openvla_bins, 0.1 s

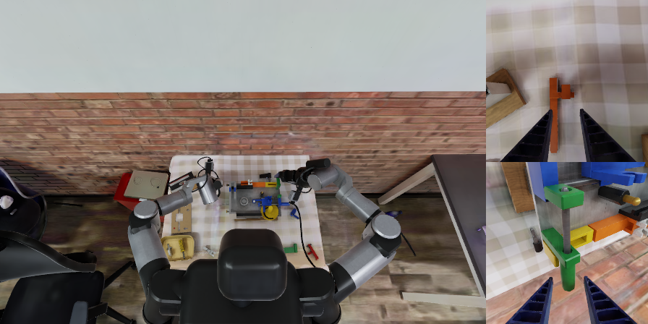R 171 75 1174, -49 14 86, -86 -22 -46, 38. L -164 107 1312, -3 -6 100, 100 1 3, 33. Camera 1296, 0 -45 -89

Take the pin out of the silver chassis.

127 128 129 128 128 128 95 128 128 128 128 128 128 79
